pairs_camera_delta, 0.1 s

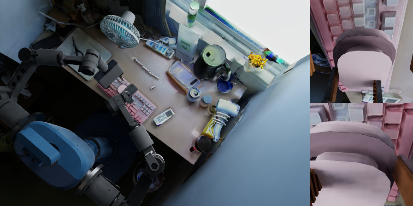R -168 -48 1347, -15 -8 99, -71 70 -5, 45. L -208 -106 1321, 23 37 90, 71 -70 11, 67. Camera 1421, -1 -16 -99

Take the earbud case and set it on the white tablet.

R: rotation rx=-0.1 ry=+0.0 rz=-0.1 grip=-45 | L: position x=+2 y=+4 z=+3 rotation rx=+0.0 ry=-0.4 rz=-2.5 grip=+1
